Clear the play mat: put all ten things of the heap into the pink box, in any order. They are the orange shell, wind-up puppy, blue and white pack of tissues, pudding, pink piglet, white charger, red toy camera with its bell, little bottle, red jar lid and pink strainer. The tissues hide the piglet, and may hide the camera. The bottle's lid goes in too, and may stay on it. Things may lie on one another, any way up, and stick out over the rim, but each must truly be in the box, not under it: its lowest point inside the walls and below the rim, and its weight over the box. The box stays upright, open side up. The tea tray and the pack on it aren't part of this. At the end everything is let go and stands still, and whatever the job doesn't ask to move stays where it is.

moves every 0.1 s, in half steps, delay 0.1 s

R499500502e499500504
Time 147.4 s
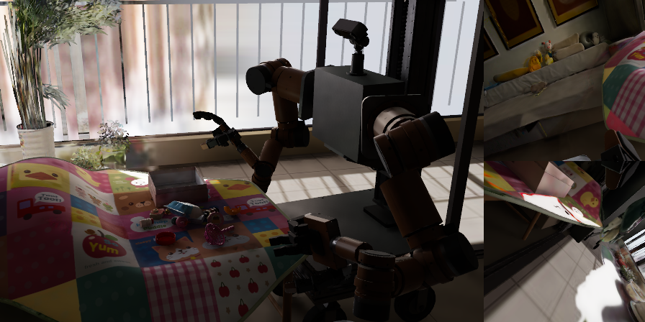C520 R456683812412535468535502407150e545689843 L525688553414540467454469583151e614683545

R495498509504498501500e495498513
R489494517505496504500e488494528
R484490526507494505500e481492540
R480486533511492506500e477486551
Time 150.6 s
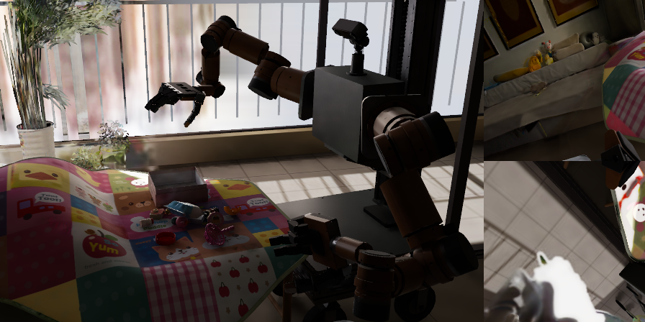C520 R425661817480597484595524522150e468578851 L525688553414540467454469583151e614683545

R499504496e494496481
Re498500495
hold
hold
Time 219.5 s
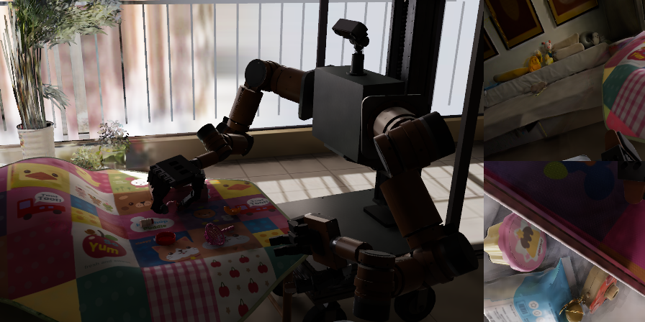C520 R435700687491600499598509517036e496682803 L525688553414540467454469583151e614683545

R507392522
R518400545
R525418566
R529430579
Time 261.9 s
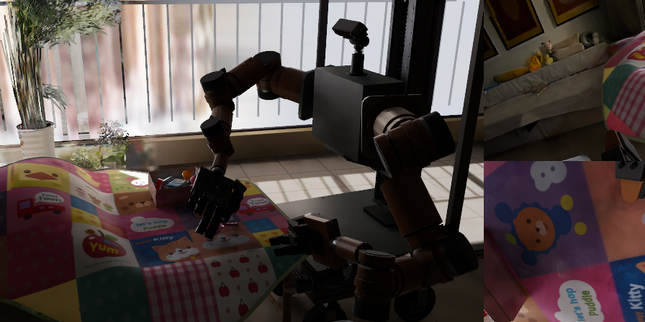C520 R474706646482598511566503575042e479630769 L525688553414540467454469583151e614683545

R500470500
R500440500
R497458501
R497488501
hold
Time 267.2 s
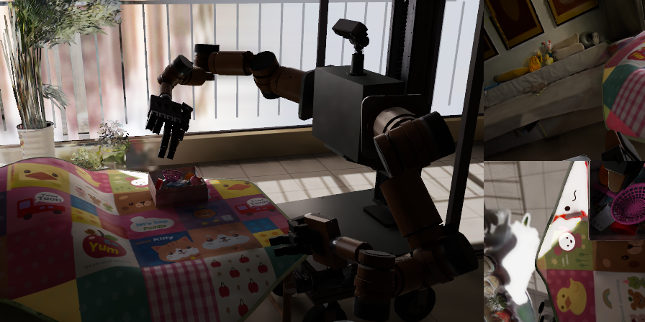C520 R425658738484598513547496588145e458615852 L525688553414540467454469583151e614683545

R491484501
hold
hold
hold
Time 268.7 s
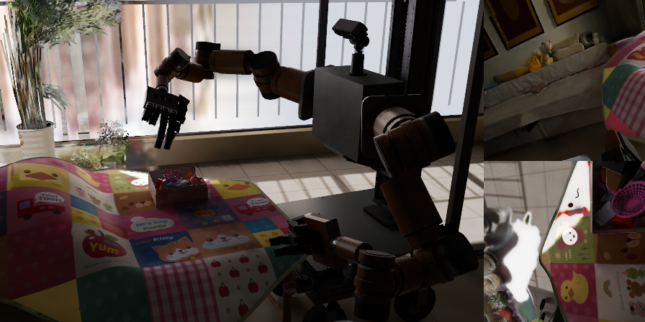C520 R425657738484598512547497588145e458613852 L525688553414540467454469583151e614683545

done
